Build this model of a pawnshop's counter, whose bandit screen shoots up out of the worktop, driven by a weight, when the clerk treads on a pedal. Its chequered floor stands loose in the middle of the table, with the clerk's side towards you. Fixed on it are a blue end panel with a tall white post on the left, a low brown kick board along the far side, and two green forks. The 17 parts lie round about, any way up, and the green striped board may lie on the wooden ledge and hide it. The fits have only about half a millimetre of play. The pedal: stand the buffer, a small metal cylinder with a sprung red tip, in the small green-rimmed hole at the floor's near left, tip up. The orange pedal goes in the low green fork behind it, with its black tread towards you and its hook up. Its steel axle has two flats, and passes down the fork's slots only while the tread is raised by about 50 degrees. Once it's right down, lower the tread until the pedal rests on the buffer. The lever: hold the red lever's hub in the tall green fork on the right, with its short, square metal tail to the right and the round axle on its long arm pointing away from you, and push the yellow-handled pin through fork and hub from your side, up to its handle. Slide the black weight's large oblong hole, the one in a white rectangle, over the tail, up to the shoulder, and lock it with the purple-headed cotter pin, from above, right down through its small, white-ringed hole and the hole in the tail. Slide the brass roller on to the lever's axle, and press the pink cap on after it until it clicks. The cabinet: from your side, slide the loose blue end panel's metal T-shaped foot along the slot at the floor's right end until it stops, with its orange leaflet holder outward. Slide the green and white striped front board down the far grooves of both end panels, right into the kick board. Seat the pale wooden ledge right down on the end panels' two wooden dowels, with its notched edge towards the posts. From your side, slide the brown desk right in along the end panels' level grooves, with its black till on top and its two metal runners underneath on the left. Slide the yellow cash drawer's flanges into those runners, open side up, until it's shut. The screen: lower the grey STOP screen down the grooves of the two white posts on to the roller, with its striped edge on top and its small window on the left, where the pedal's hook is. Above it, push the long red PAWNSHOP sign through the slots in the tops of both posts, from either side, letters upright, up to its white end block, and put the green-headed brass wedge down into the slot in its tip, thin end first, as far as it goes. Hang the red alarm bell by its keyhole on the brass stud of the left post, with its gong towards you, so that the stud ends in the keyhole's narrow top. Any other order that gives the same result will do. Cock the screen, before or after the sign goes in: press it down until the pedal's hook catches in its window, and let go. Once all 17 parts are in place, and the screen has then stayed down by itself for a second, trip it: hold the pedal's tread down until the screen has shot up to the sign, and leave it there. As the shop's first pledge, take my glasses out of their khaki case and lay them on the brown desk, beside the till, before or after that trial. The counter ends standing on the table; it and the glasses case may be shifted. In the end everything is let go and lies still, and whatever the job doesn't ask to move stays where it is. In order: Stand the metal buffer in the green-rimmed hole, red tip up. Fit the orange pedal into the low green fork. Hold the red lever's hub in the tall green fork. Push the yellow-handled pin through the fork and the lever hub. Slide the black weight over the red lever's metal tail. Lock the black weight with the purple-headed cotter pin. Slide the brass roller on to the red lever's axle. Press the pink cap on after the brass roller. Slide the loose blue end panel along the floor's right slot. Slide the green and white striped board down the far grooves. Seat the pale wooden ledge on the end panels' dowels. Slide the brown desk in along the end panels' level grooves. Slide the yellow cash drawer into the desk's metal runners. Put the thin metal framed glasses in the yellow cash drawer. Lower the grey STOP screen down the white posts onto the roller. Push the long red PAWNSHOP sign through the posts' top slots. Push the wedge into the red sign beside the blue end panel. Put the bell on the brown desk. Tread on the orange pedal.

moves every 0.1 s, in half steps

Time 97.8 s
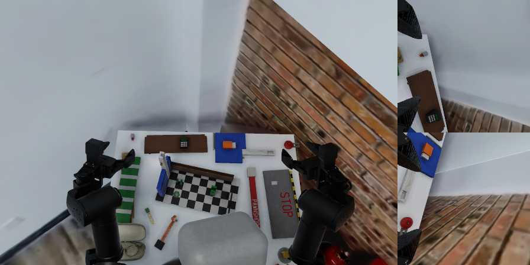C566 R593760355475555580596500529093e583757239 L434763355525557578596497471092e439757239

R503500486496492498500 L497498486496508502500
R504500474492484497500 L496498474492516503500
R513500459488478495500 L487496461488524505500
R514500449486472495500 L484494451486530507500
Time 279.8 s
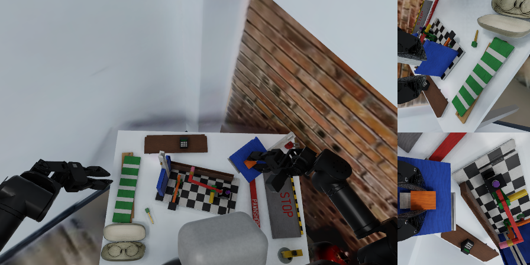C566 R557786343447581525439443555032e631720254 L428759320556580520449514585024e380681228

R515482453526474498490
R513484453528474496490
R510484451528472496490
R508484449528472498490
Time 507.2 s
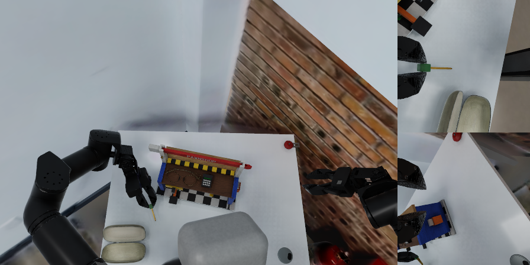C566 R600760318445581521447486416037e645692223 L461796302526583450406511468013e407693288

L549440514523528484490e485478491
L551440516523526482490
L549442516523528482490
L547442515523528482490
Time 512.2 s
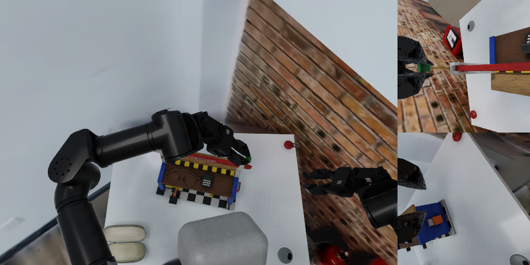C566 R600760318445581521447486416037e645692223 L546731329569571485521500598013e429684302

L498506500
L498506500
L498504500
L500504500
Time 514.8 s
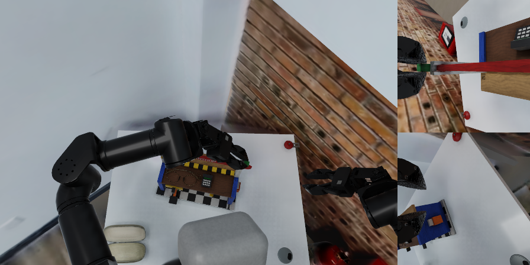C566 R600760318445581521447486416037e645692223 L546741329569572487521498598013e428689301

L498508500
L498508500
L498508500
L498508500
L498508500
L498508500
L498508500
L498508500
L498508500
L498508500
L498508500
L498508500
L498508500500498502514
L498508500500498502512
L498506500500498500510
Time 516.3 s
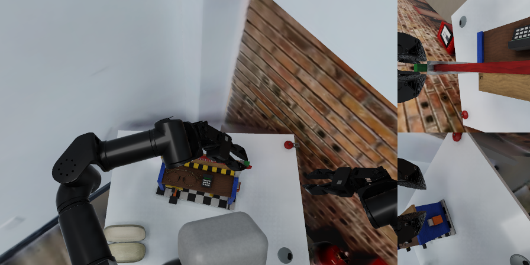C566 R600760318445581521447486416037e645692223 L546743329568572488520498598022e428689301

hold
hold
hold
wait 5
R501510512499496492519 L490490501
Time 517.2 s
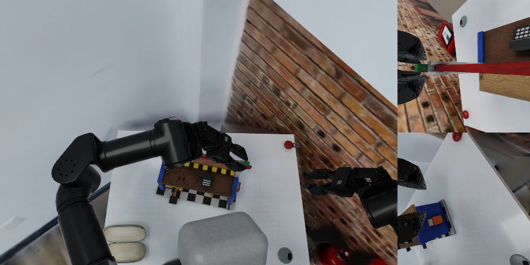C566 R600760319445581521448486416039e645691225 L546742329569572488520498598024e427690301

R502520526497490484519 L482480503
R501532540496486476515 L458474505498498496500
R504540548496484470506 L440474504495496492500
R501538544496484472500 L428488501493492488500
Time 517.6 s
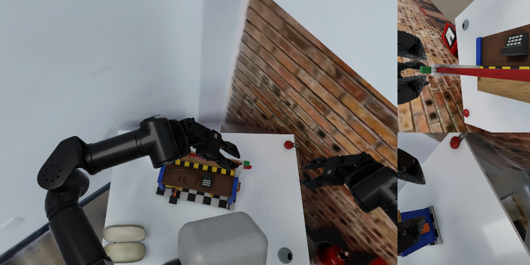C566 R600766327458590515454493411055e645684240 L537737329572569488518499598024e419689296

R503536542494486474500 L427498495491490485500
R505532536494488476500 L429506493489490485500
R502530534496490478500 L429510495489490485500
R504530534496490478500 L429514493489488483500
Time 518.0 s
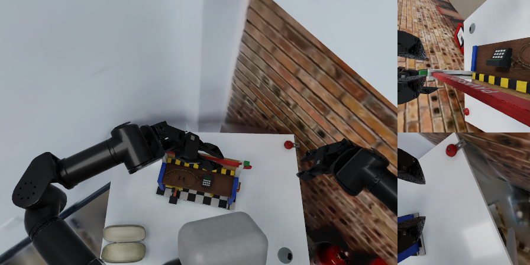C566 R600772335472596509461498408056e641678255 L524738328580559488511504599024e405693286

R502532534496488478500 L425520491487488483500
R504522524497492484500 L447516494491492489500
R504522522497492484500 L448516496491490493500
R506526530497490480500 L439514492491488493500
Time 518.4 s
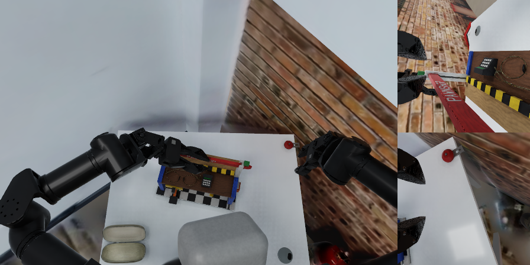C566 R601777341484599506468500405056e636675267 L512740327586551491505510599024e396696275

R501528536496488478500 L425520493491484493500
R504520524499494486500 L449514494494490494500
R504522524499494486500 L447516494494490496500
R506526530497490480500 L439516494494486496500
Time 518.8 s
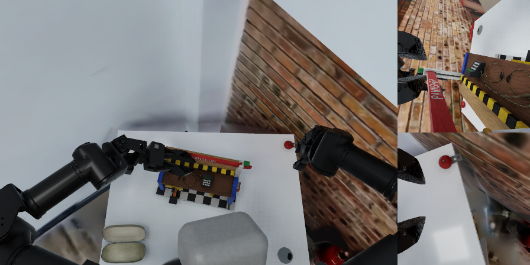C566 R601781347496600504474503404056e629674277 L500742326588547496497514599024e389695265

R501528536496488478500 L423522494492482497500
R504520522497492484500 L449516492494488498500
R506522522497492484500 L449518492494488502500
R506526530497492480500 L441516492494486502500
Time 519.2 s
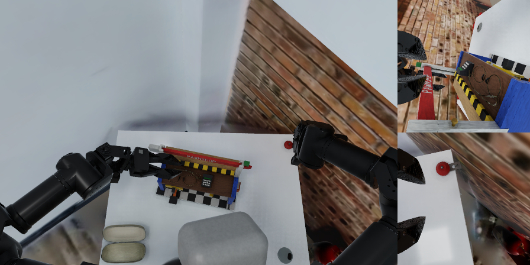C566 R601786353508600502481504402056e620674286 L489745325589546503487518598024e385693255

R502528534496490478500 L423520494492482503500
R504520522497492486500 L447516494494488502500
R504520524497492486500 L449516492494488506500
R506524532499490480500 L441516490495486508500
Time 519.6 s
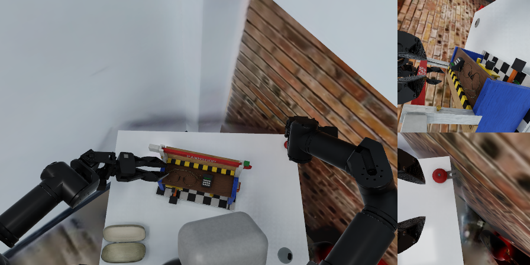C566 R601790359520598501488504401056e610677294 L477748324587549510477520595024e382689247

R501530536496488478500 L425520491495484510500
R503522520497494484500 L449516494496490506500
R506520524499494484500 L449516494495490508500
R506524532499490480500 L437518493495488512500
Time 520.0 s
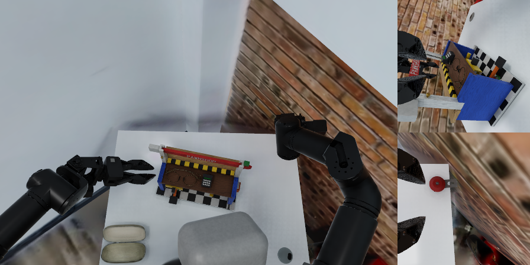C566 R602794365532595502494504400056e600682300 L465751323582554516468522592024e381686239

R501528536496488478500 L423518494495486516500
R504522522497492484500 L450510496497492510500
R505520520497494488500 L452510496497494512500
R510524521497494486500 L437514495495492516500
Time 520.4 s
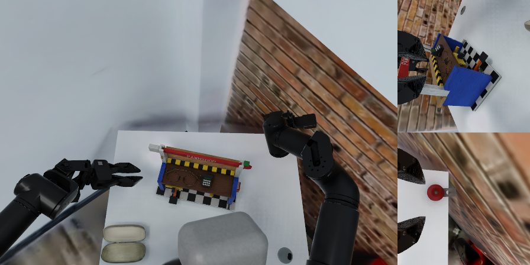C566 R602798371542591502501502400056e589689303 L453754322575563519460521589024e380683234

R508528525499492484500 L423514496495490518500
R507522514499494488500 L450508498497494512500
R509516507499498492500 L450510498497496514500e501480492
R511514507 L446512496497496516500e501480492
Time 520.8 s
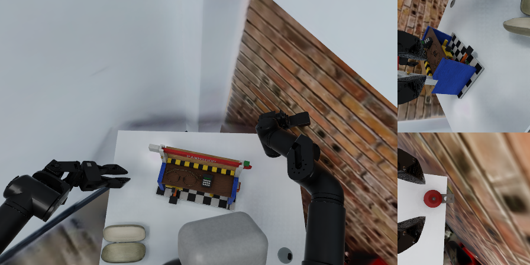C566 R603802374548588503505501400056e582696304 L442756321568571521454518587024e380680230

R509516507500498496500 L442514496497494516500
R508512505 L454510497497496512500
R504508504498498496500 L470506498497498508500
R504502502 L476506498498498506500
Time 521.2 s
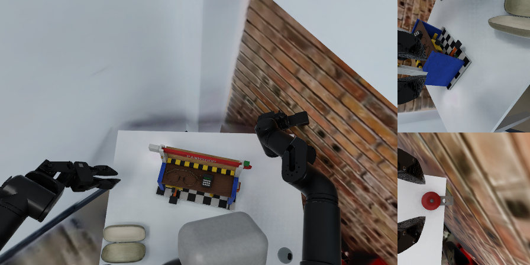C566 R603805375550587503506500400056e580699303 L434758320561576521451516586024e381678229

Re508508497 L476506498498498506500
Re510504497 L476506498498498506500
R500504496 L480504499498498506500
L482504499
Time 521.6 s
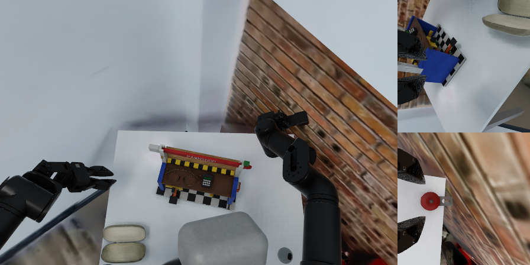C566 R604804375550586503506500400056e580700303 L431759320558578521449515585024e381678228

L484504499498498504500
L484504499
L486504499498498504500
L488504499
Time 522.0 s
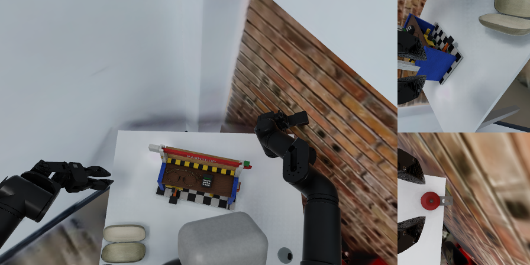C566 R604804375550586503506500400056e580700303 L428759320556580521448514584024e381677228

L494502498
hold
hold
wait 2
R494490498
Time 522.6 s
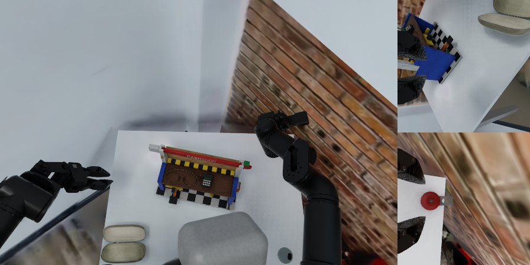C566 R604804374550587503506500400056e581699303 L428759320556580521448514584024e381677228

R488480497502502502500
R485464489505504508500
R487456481507506512500
R490450467509510519500
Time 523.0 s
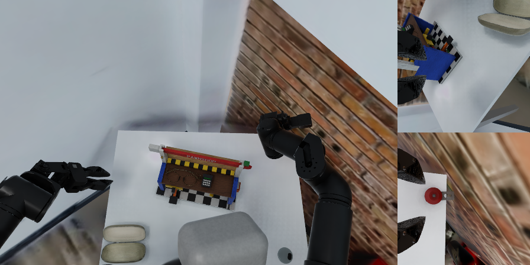C566 R602799372547588504502503400056e587692303 L428760320556580521448514584024e381677228

R489450455510512525500
R496448446512514527500
R494448444514514529500
R494450440514516531500
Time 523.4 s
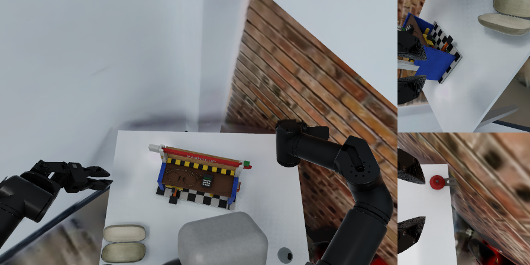C566 R601790361530595507491511401056e607679296 L428760320556580521448514584024e381677228

R494452440514516533500
R494452440514516531500
R498452440514518531500e587480407
R494452440514516531500
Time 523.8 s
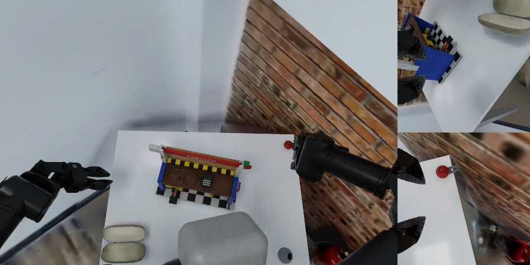C566 R601782348510598514475517405056e627675279 L428760320556580521448514584024e381677228

R500452442516516531500
R498454440514518531500
R498452440514518531500
R498450442516516531500
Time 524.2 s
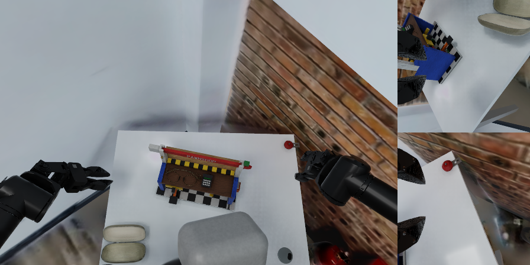C566 R601772334489596526458519411056e642679252 L428760320556580521448514584024e381677228

R498452440516518531500
R496454444516518529500
R498454446514516527500
R501462456512512523500
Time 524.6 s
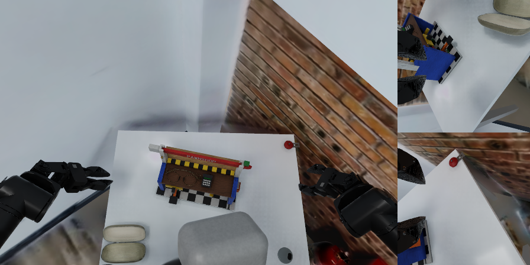C566 R600763322474589537444517419056e645690226 L428760320556580521448514584024e381677228

R500470468511510519500
R501484484507506510500
R502494494
hold
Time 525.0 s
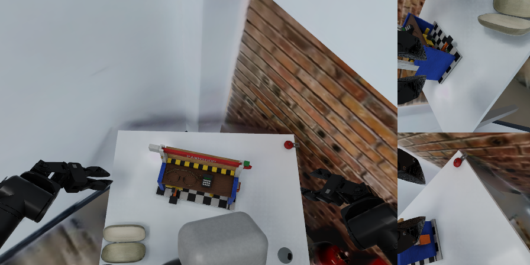C566 R600760319470586541440516422056e644695216 L428760320556580521448514584024e381677228

hold
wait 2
R501506508498510500500
R501510514498518502500
R498514524498524504500
